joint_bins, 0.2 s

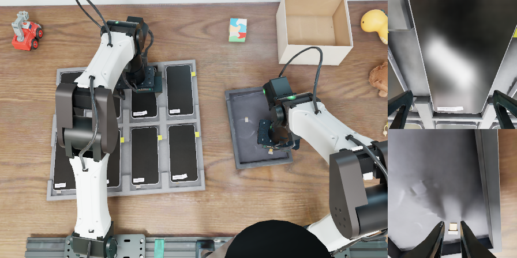R joints 13 99 55 -47 -1 23, 270 -188 26, -2 0 -100, -18 -98 0, 20. L joints -10 136 113 -75 1 -12, 419 183 35, -14 1 -99, 7 -100 -2, 91. Camera 18 15 885, 33 1 -94, 0 -100 -2

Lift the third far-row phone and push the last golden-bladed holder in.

128 128 128 128 128 128 55 128 129 130 126 128 128 255
